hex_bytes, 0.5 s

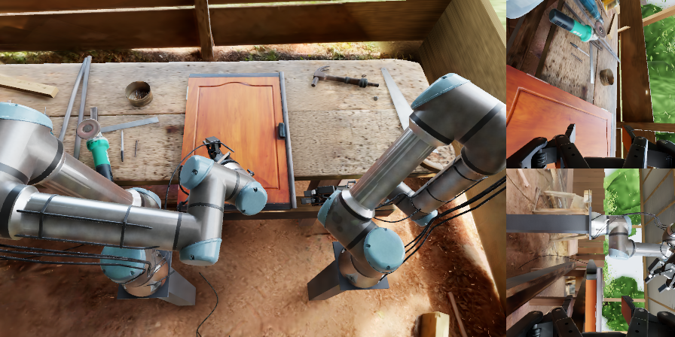R 205 1056 447, -100 0 -6, 0 -100 -1, 66. L -125 810 492, -43 53 73, -10 -83 55, 66. Camera 1074, 1 88 47, 100 -1 0

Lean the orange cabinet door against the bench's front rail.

80080080080080080040988610F8AB5FE938760404
